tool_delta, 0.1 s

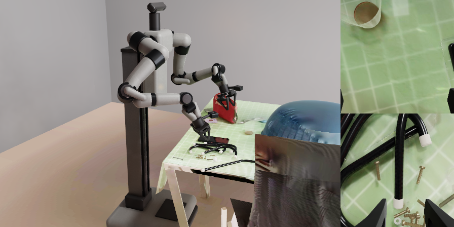R 185 713 1591, 43 89 19, 39 1 -92, 31. L 358 645 1892, 34 91 -23, -56 0 -83, 89. Base. Camera 813, 0 34 94, 100 0 0

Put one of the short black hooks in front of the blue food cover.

R499495503501500499499 L500500500 B500500500
